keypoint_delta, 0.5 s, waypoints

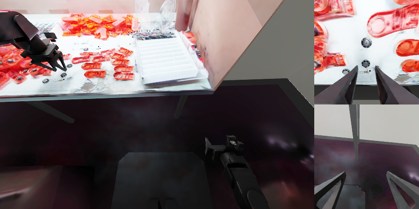R 285 520 105, 7 55 83, 99 -14 1, 99. L -434 318 369, 0 100 2, 100 0 1, 42. Base. Camera 353, -1 87 50, 100 1 0

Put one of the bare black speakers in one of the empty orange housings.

R500499501500502498500503498 L497508500504500502495500502 B500500500
